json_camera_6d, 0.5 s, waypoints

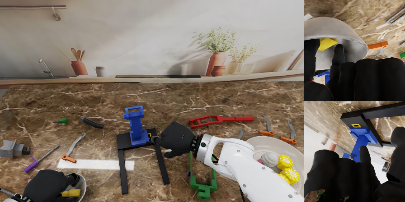R 39 156 614, -51 61 61, 60 76 -25, 46, tips -8 -118 205, 7 -175 197, -25 -133 94, -8 -135 88, 8 -125 80. L -254 286 547, 45 59 67, -5 -73 68, 31, tips -12 129 200, 0 165 192, -23 131 94, -13 128 84, 4 124 76. Camera 625, 0 -69 -73
{"right": {"position": [0.039, 0.156, 0.614], "rotation": [0.615, -0.239, 0.752, 0.604, 0.755, -0.254], "gripper": 0.046, "thumb": [-0.008, -0.118, 0.205], "index": [0.007, -0.175, 0.197], "middle": [-0.025, -0.133, 0.094], "ring": [-0.008, -0.135, 0.088], "little": [0.008, -0.125, 0.080]}, "left": {"position": [-0.254, 0.286, 0.547], "rotation": [-0.890, 0.341, 0.302, -0.052, -0.734, 0.677], "gripper": 0.031, "thumb": [-0.012, 0.129, 0.200], "index": [0.000, 0.165, 0.192], "middle": [-0.023, 0.131, 0.094], "ring": [-0.013, 0.128, 0.084], "little": [0.004, 0.124, 0.076]}}

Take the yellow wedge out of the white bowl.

{"right": {"position": [0.039, 0.156, 0.614], "rotation": [0.614, -0.241, 0.752, 0.606, 0.754, -0.254], "gripper": 0.046, "thumb": [-0.008, -0.118, 0.205], "index": [0.007, -0.175, 0.197], "middle": [-0.025, -0.133, 0.094], "ring": [-0.008, -0.135, 0.088], "little": [0.008, -0.125, 0.080]}, "left": {"position": [-0.251, 0.292, 0.551], "rotation": [-0.892, 0.343, 0.295, -0.053, -0.727, 0.685], "gripper": 0.022, "thumb": [-0.007, 0.133, 0.199], "index": [0.002, 0.161, 0.189], "middle": [-0.023, 0.131, 0.094], "ring": [-0.013, 0.128, 0.084], "little": [0.004, 0.124, 0.076]}}
